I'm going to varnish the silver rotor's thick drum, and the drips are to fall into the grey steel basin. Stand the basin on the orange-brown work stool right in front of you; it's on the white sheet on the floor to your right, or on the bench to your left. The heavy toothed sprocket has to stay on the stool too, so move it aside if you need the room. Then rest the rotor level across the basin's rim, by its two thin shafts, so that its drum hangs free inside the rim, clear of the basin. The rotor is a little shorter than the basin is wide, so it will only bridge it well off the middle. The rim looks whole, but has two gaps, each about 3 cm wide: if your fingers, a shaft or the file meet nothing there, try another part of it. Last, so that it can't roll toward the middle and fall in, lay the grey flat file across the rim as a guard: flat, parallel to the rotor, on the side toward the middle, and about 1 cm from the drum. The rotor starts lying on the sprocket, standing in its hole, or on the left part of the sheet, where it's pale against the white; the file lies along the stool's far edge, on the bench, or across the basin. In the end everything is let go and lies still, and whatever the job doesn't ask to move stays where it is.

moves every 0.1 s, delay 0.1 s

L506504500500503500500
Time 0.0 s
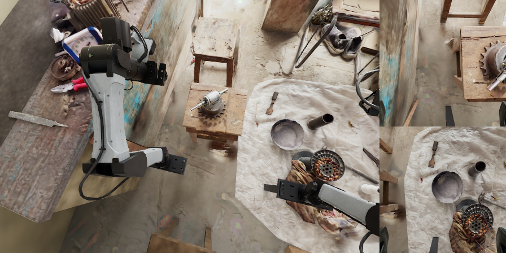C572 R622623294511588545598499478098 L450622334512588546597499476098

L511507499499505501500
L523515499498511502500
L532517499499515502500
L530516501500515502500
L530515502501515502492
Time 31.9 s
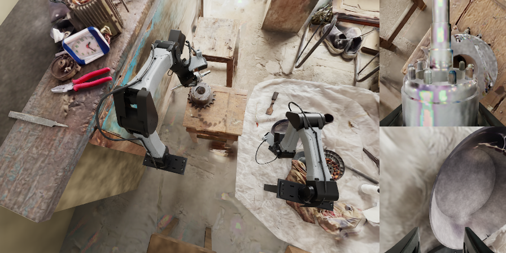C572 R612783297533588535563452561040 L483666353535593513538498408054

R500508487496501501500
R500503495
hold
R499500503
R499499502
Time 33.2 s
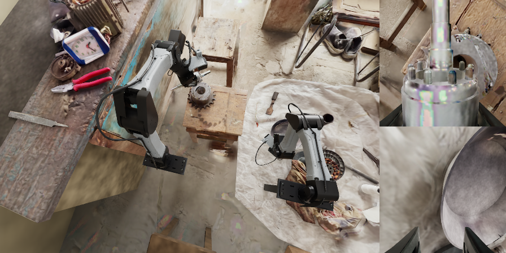C572 R613788296533589532564454561040 L483666353535593513538498408054

R516530507500499495500
R512519506499498496500
R510515504498498497489
R508514501497498497489
R507515499497498498488
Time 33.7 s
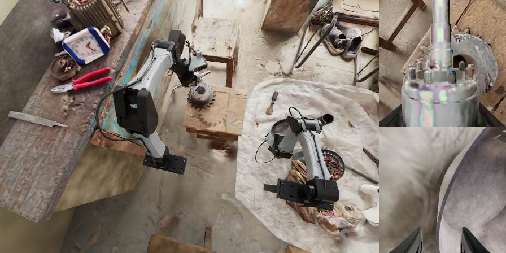C572 R618797299536587534564451559033 L483666353535593513538498408054

R505513496497498498494
R503507496497498498500
R501504495497497498500
R500503495498498499475
R500502495498498499475
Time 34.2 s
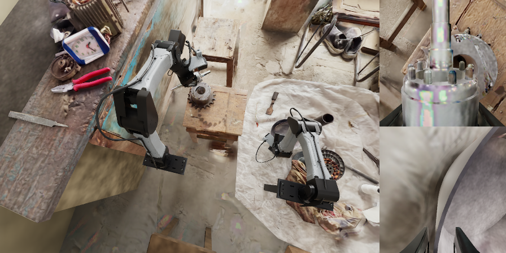C572 R619800300536587534564450559016 L483666353535593513538498408054

R500502496498498499492
R500501497498498498495
R500501497498498498495
R500501497498498498495
R501498497498498498495
R501495497
R501487496
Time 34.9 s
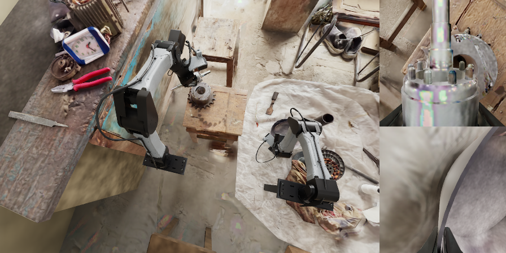C572 R619800300536587534563450559006 L483666353535593513538498408054

R501479497
R502476500
R503475510
R505479521506502498495
R506481526508502498495
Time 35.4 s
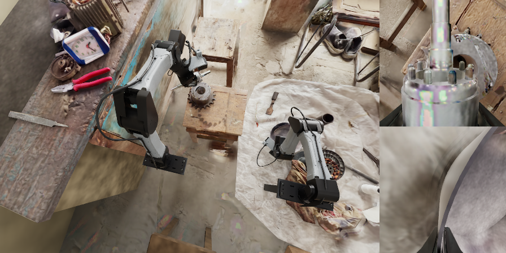C572 R618798292535590527562456565006 L483666353535593513538498408054

R506483528509503498495
R506483528509502498495
R506483528509502498495
R506483528509503498495
R506484528509502498495
R506486527509502498495
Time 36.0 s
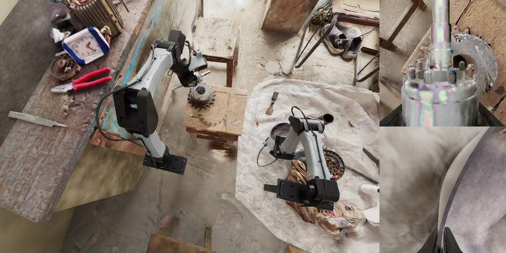C572 R618797292535590526562457566006 L483666353535593513538498408054

R506489523509502498495
R505492516507502498495
R503496508505502499495
R503498504502502499495
R502499502
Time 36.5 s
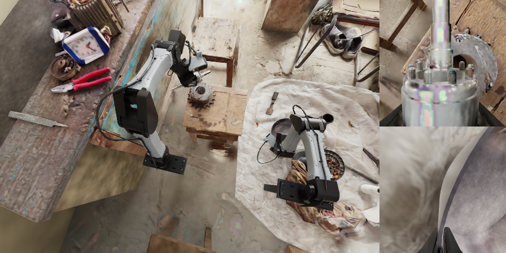C572 R619794298535588532562452562005 L483666353535593513538498408054

R502499501
hold
hold
hold
hold
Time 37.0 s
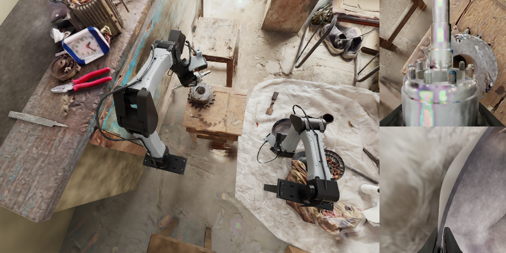C572 R619794298536587532562452561005 L483666353535593513538498408054

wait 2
R497493501
R495486501500499500495
R488468503500497500495
R481453505500495500495
R476442507500494500495
R475437509501494501495
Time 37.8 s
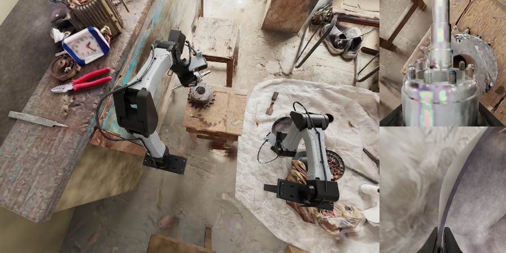C572 R616783299536588532560452564005 L483666353535593513538498408054

R475437508501494501495
R476439502499495501495
R476441496496495500495
R476443493494495500495
R476444492493495500495
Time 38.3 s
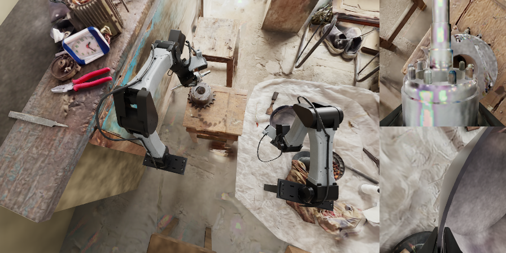C572 R605754305531586540555449567005 L483666353535593513538498408054

R477444492493495500495
R478445490493495499495
R479446487492495499495
R479447485490495498495
R480448484489495498495
